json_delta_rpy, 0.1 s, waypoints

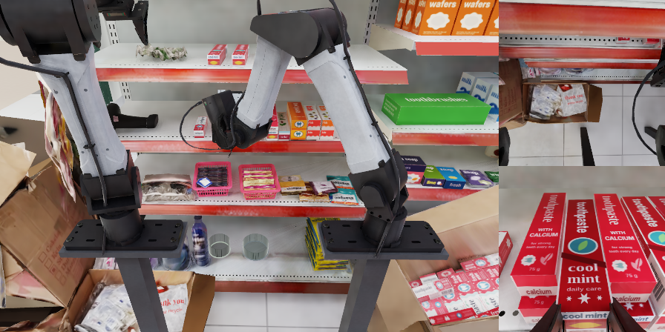R 402 54 50, 96 -2 -28, -1 -100 2, 31. L 275 277 305, 44 -2 -90, 2 -100 3, 98. Camera -411 -5 414, 85 2 -52, 2 -100 -1

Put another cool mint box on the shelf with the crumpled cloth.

{"right": {"position": {"x": -63.3, "y": -8.0, "z": 49.8}, "rotation": {"roll": 3.4, "pitch": -1.2, "yaw": -3.9}, "grip": 0.25}, "left": {"position": {"x": 0.0, "y": 0.0, "z": 0.2}}}
